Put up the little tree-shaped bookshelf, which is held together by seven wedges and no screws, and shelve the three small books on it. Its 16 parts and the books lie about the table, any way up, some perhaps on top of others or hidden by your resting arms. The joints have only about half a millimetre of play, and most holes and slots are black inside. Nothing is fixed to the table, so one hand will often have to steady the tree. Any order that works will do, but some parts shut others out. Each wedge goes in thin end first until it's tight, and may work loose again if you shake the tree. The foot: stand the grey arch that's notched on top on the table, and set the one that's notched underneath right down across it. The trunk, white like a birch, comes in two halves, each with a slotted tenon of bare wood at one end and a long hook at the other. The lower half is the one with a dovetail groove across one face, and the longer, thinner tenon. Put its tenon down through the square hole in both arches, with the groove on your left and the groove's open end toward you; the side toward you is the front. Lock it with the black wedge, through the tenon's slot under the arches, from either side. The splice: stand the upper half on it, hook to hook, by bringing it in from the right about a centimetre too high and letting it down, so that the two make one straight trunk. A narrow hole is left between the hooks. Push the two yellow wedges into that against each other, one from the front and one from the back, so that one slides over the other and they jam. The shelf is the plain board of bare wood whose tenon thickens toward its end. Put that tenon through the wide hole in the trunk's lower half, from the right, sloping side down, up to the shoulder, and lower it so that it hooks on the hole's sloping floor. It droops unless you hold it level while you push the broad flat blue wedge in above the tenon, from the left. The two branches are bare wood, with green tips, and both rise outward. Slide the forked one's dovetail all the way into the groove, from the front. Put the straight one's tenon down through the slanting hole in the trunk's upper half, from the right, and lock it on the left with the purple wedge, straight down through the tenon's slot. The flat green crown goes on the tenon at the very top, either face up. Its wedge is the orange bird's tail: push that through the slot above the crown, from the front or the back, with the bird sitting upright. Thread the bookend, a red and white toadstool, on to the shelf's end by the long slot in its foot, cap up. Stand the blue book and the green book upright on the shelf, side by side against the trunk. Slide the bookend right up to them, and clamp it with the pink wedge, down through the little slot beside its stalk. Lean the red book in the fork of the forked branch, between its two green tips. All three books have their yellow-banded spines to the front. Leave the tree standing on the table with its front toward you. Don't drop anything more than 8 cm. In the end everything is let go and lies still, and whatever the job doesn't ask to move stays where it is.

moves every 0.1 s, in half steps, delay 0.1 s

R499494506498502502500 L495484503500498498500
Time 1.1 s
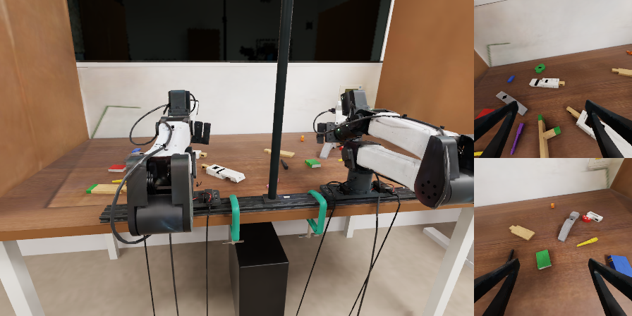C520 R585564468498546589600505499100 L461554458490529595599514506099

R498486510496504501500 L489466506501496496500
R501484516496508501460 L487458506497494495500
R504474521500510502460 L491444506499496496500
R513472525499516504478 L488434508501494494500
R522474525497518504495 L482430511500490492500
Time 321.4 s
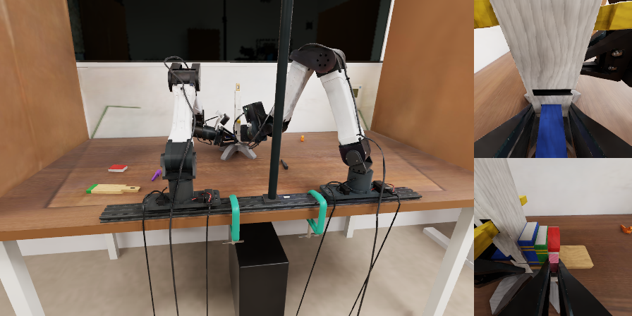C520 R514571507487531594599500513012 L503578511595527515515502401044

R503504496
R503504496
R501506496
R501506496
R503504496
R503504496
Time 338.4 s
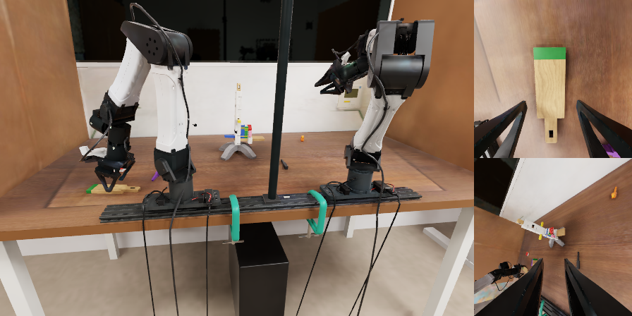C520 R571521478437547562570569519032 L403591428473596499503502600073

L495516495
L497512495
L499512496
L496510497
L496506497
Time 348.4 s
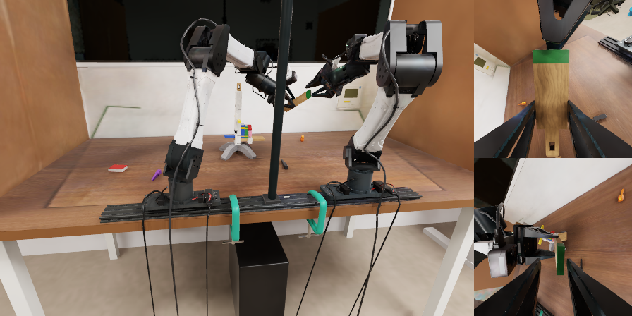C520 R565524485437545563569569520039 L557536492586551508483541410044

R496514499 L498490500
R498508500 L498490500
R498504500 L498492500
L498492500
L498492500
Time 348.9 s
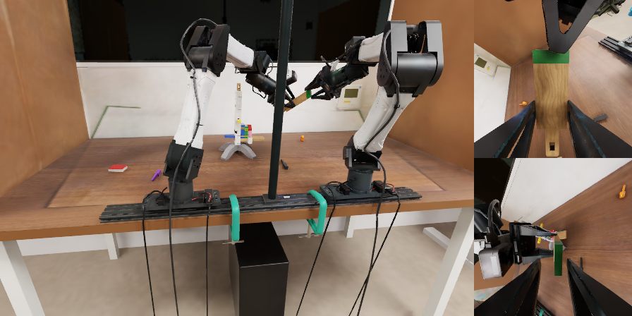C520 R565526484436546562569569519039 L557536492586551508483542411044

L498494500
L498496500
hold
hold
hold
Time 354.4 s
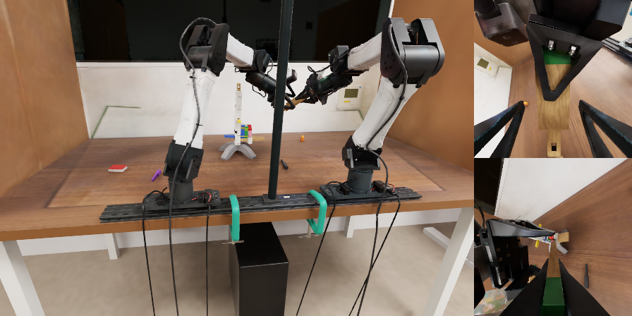C520 R558534491436549559569570517010 L557535492586551509484542411080

R571472493514496482492 L454458505507498497500
R575472492514494478492 L453466503
R562480494514494480492 L463478501
R565476498516492479492 L461472503506502499487
R574474496514494478492 L455464499507502497487
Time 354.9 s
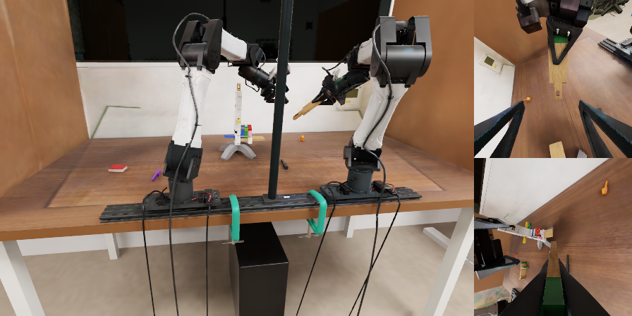C520 R572535488442557559576564513010 L550530492586551510486542410077

R586470498515496476492 L449456502509502498494
R587466501517494475492 L444450503511502498500
R587464503518492473492 L444446507513502496500
R587464503518492473492 L443440509517500497500
R587468501516492471492 L438442514517500497500
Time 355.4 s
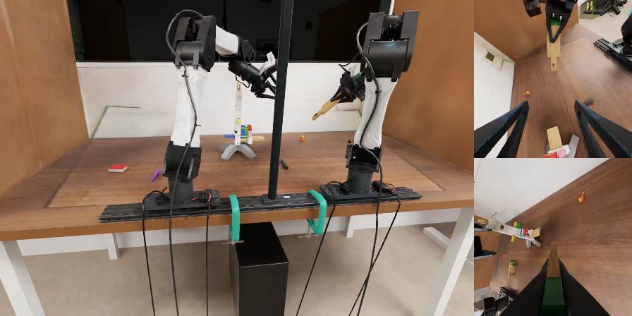C520 R590533486450562560583554512010 L540526491585552511487540409068

R589470501514492470492 L433444520519498498500
R587474501512494472492 L432448525519498498500
R591476501512492472492 L427458531516498499500
R594476500510492471492 L422462536516496499500
R589478501510492471492 L425472540516496501500
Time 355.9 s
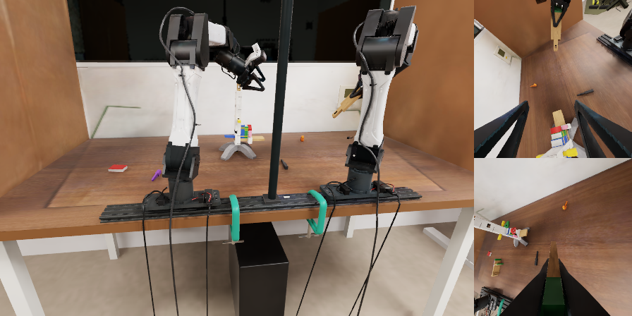C520 R607530486458566562589542515010 L526519495583552517491544411068

R589478505509492473492 L423482542514496501500
R588480507507490475492 L422488544514496503500
R589482511507490477492 L420494544512496502500
R578484527506488479492 L420498544512496502500
R565482541507484483492 L418500543512494500500
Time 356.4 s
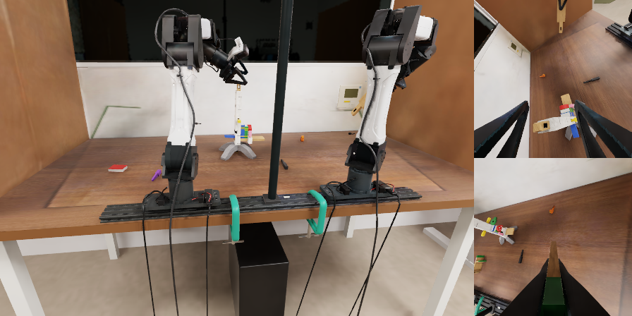C520 R624527488465569563593530520010 L510514501581553526496549413068

R558482550509484487492 L414502542512494500500
R539488532506488491492 L441504531508498500500
R510488541504488499492 L441506531506498499500
R487486555505488505492 L433510532504496499500
R476486573506486511492 L415514537506494499500
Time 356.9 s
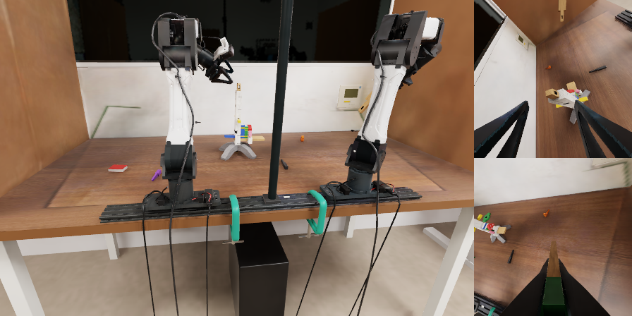C520 R633526497464570562593524528010 L496514507579552533500553415068

R478492553504492513492 L437512529506496499500
R467490546501494516492 L440518527505498497500
R454486548500494518492 L434522526503496494500
R440484560500492520492 L419528531503494494500
R457488543501496516492 L436524524501496496500
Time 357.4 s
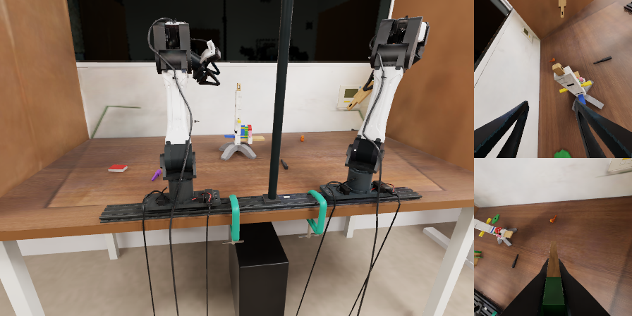C520 R625525508454567559589530535010 L483516512577551538505554416068

R456488538499498518492 L443530521500498492500
R448486539498498520492 L439536521498498489500
R432488546495494524492 L426546524496496487500
R424488546495494526492 L432558523491494482500
R422488544493494527492 L449564519488498477500
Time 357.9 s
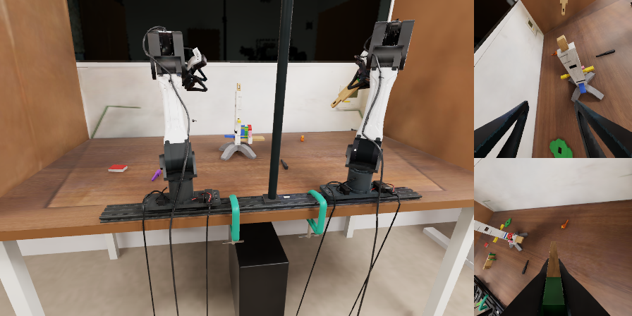C520 R613525516445563555583539539010 L470523515577549540512550414068

R423488540493494527492 L465566512485500473500
R420488533489494526492 L491564506483502472500
R419488527487496526492 L507556503481502472500
R418486525487496524492 L523550496479504470500
R417486520487496526492 L532550494476504469500
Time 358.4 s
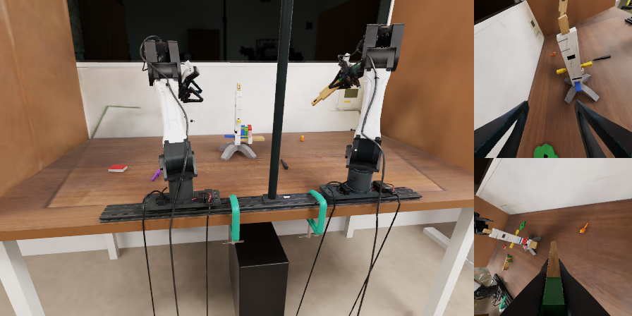C520 R596525522434558547575552541010 L466533516583543536519538410068

R415490518485496526492 L542550492474506468500
R415494516482496527492 L551546490471506470500
R413500508477494526492 L558540485469508472500
R412506501473494525492 L561534479467506471500
R414508500471496525492 L563532480468506473500
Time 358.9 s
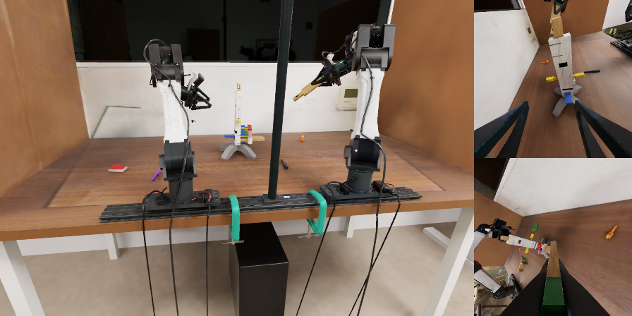C520 R578522525425553540566564540010 L476539513590534526519521404068

R415506496471496523492 L568528485472506476500
R414508491469496523492 L573518492479504482500
R416508490469496523492 L575512492483502482500
R415508487467496522492 L549496489482500486500
R414510483465496522492 L522480490484498489500
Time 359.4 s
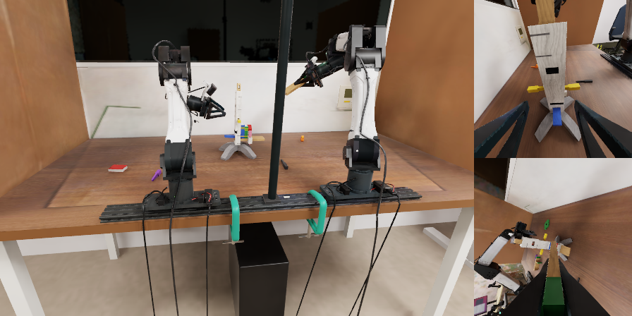C520 R559522525417548529556576533010 L491547510594528517515507401068

R430508484468496518492 L502478498491496492500
R431510478466496516492 L496484499497496493500
R429510476466498516492 L496486499
R443512481471498513492 L496484499
R447508478469498510492 L496486499
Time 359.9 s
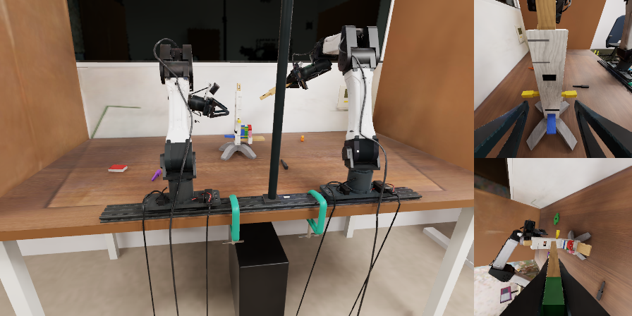C520 R544524521412545518548585522010 L493546509595527516516501401068

R455500481476500510492 L496492499
R454500483478498510492 L498496500
R459502480478498508492
R476498487484500507492
R482502490489500506492
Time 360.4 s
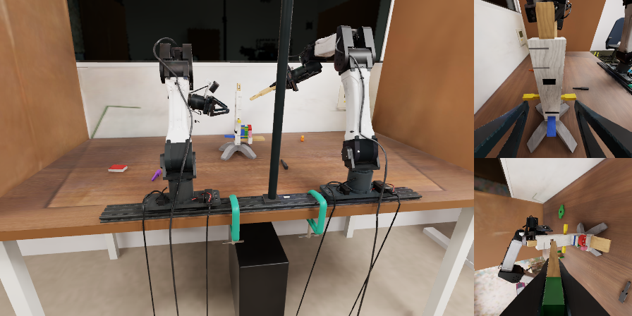C520 R534524518410543511544589512010 L493544509595525516516501401068

R483504493491500504492
R480502490493500503492
R480500488
R482500488
R486496489
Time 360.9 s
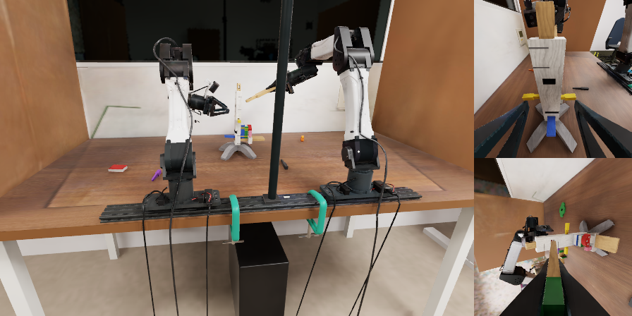C520 R530527518410542510542590508010 L493545509595525516517501401068

R488492489
R494488491
R498484491
R502482492
R502482492
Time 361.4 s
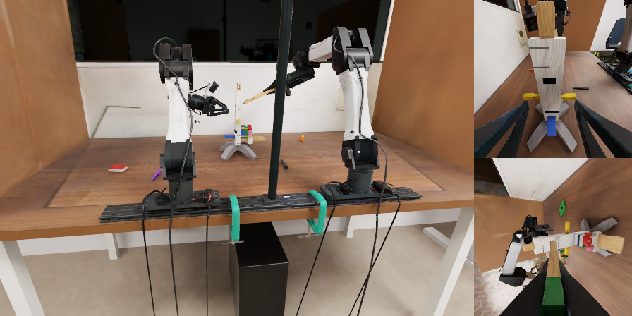C520 R528528517409542509542591505010 L493545509595525516517501401068

R502482492
R501482494
R501484494
R501490496
hold
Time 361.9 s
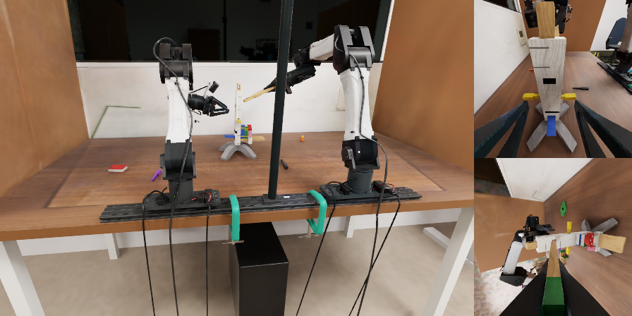C520 R528526517409541510542590507010 L493545509595525516517501401068

hold
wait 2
L513504505499502504500
L525508509
L535510509497502506500
L546512505491502506500
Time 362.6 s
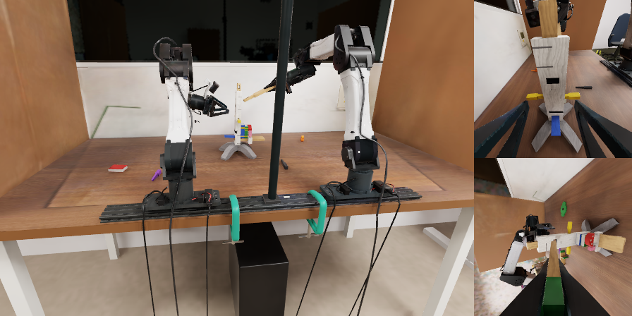C520 R528526517410541510542590507010 L493545511595525518517506402068

L551510502487502506500
L545510499487500504500
L537510499485500503500
L527510497485498503500
L525508499489500502500
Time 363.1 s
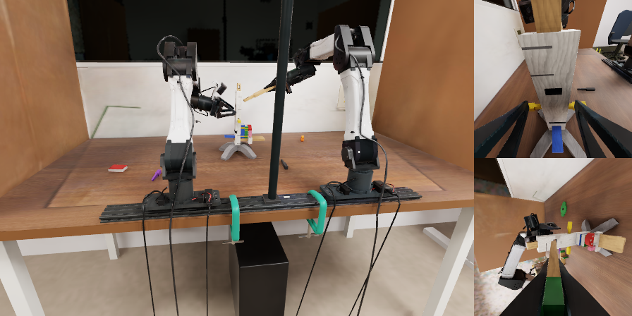C520 R528526517410541510542590507010 L500547512595527517516506401068

L525508497489500502500
L529506497491500502500
L527506497493500503500
L523504496491500502500
L521504498491500502500
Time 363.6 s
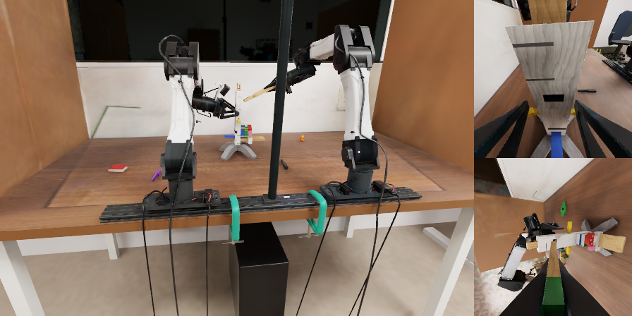C520 R528526516410542510542590507010 L503548513595527517516504401068

L518504500493500503500
L517504497
L513504496
L513502496
L513502498
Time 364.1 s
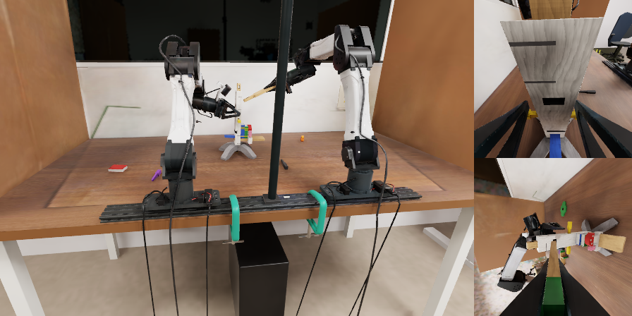C520 R528526516410542510542590507010 L504548513595527516516503401068

L513502498
L511502498
L504500499
hold
hold
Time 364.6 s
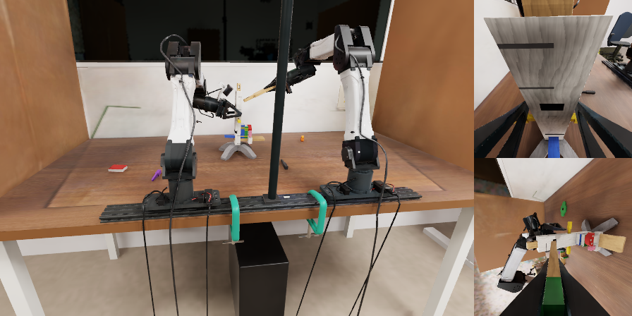C520 R528526516410542510542590507010 L506548512595529516516502401068

L500500500500500500465
L500500500500500500465
L500500500500500500484
L500500500500500500489
L500500500500500500489
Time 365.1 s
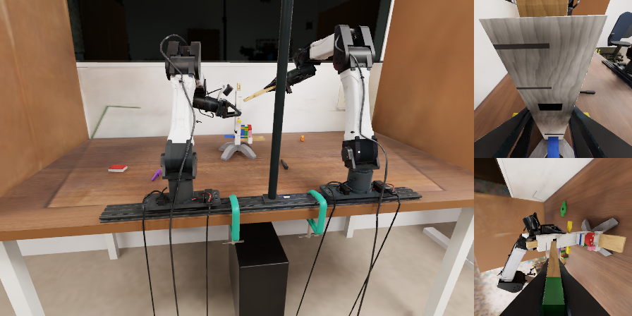C520 R528526516410542510542590507010 L506548512594529516516501401044

L500500500500500500489
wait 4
R498504502497500504492
R496508501497502506492
R494514501497502507492
R493518495492504509492
R496506491493502507492
R498494489493502507492
R500486492
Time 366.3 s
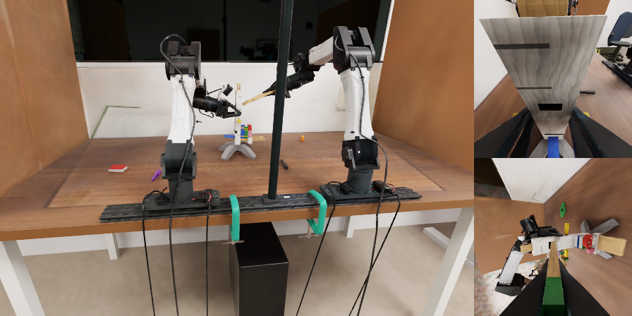C520 R527530518409540511540591505010 L506548512594529516516501401044

R500486492
R500488492
R500488492
R499488494
R500492498
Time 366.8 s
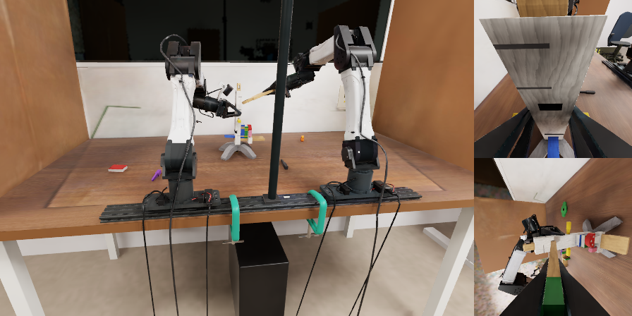C520 R527529517408538511538592504010 L506548512594529516516501401044

hold
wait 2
R502506502502500498492
R501510504501502496492
R501510504
R501508504
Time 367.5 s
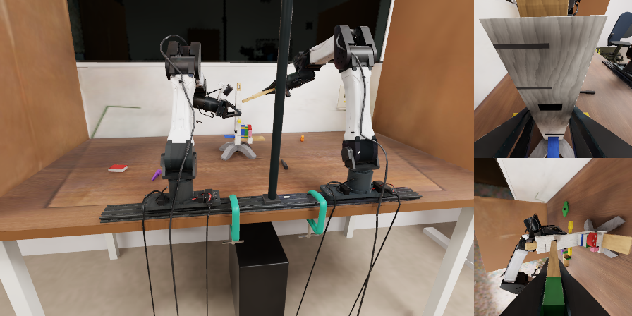C520 R527528516408537511538592504010 L506548512594529516516501401044

R501508504
R501508504
R501508504
R501508504
R500508502
R500506502
R500504502
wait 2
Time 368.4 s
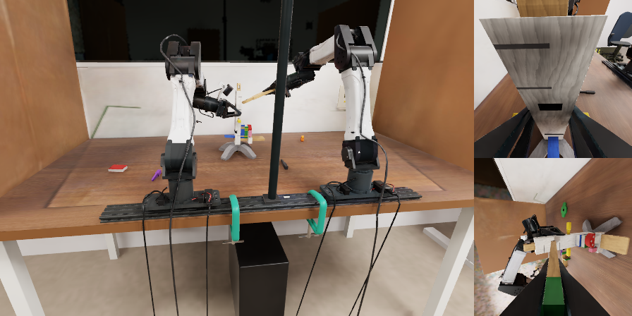C520 R527529517409539512539592504010 L506548512594529516516501401044

hold
R496502499
R492502498
R490502498
R491502496
R493504497
R491502494
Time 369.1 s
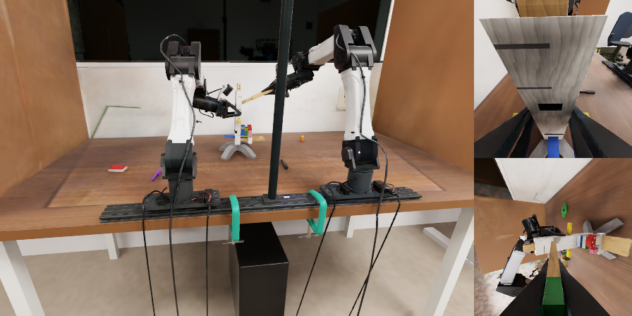C520 R526529517409539512540592505010 L506548512594529516516501401044

R489502494
R487500493
R483500491
R482500490
R482500488
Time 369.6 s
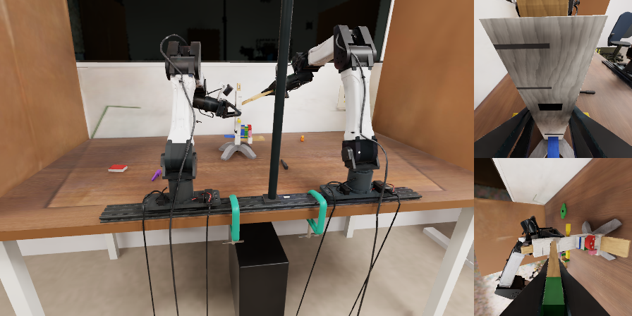C520 R526530517409539513540591504010 L506548512594529516516501401044

R482500488
R482498488
R484498489
R484498489
R482498488
R484498489
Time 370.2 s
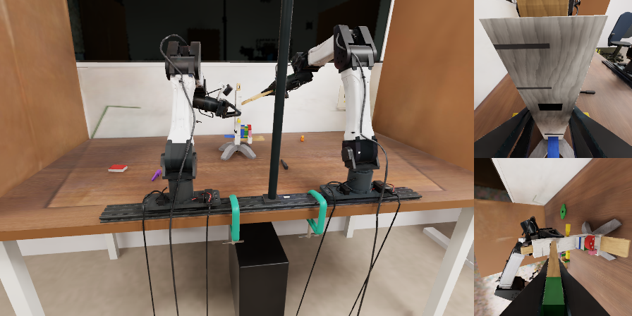C520 R526530517409540514540591504010 L505548512594529516516501401044

R484500489
R486500489
R486498489
R492498490
R498496491
R503494493
R503494494
R509490498
R514488501
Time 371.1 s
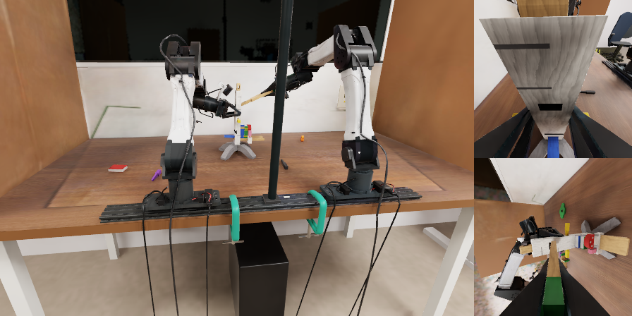C520 R525531517409540513541591503010 L505548512594529516516501401044

R516488503
R513486505503496505492
R513486507
R513486509
R513486509
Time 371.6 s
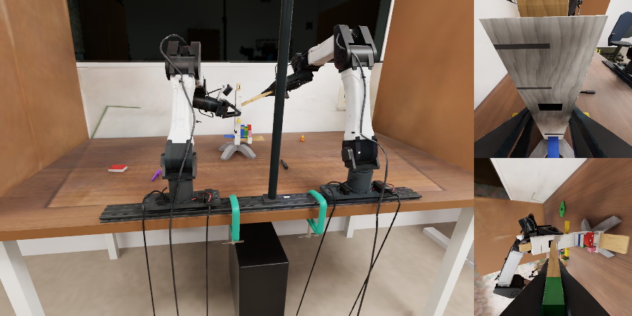C520 R526531516409541512541591504010 L505548512594529516516501401044

R513488509
R511490508
R507494507
R505500505
R503504505
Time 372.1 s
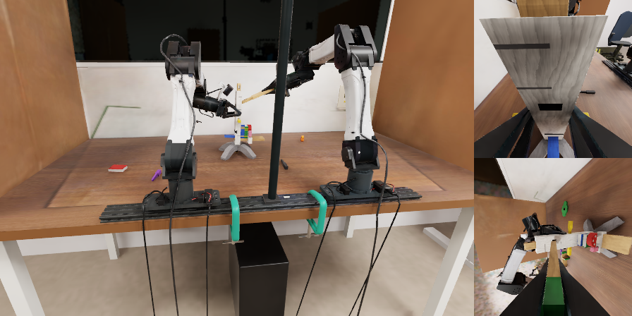C520 R526528516408538511539592506010 L506548512594529516516501401044

R503506505
R503506505
R503504505
R501504504
R503504505
R501504504
R501504504
R502502502
R502502502
hold
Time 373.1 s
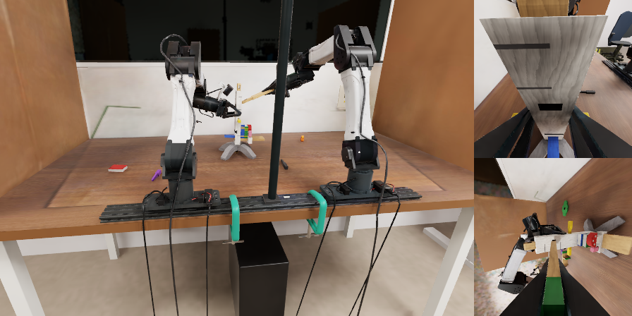C520 R526529516408538510539592505010 L506548512594529516516501401044

hold
hold
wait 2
R494498497
R489498494500498500492
R487498493
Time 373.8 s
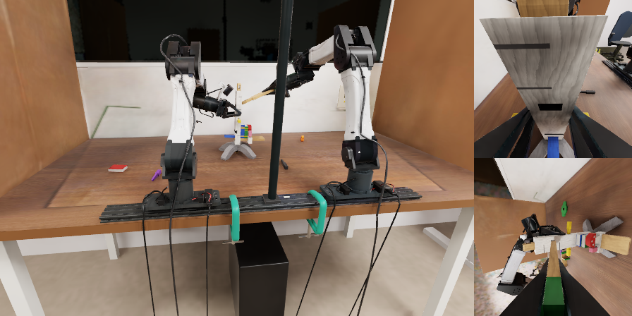C520 R527529517408539511539592505010 L506548512594529516516501401044

R485498491502496500492
R482496490
R482496490
R484498489
R486498489
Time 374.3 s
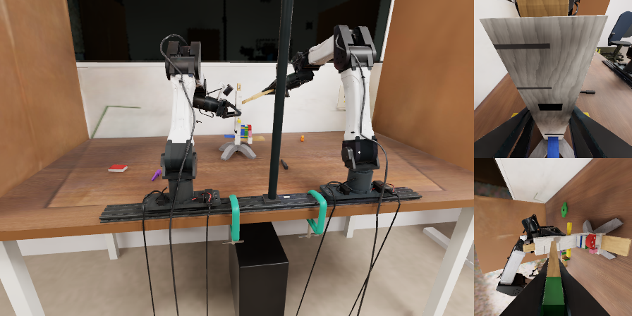C520 R526529517409539511540592505010 L506548512594529516516501401044

R486498489
R486498489
R486498489
R488498489
R488498488
R488498488
R490498488
R492500488
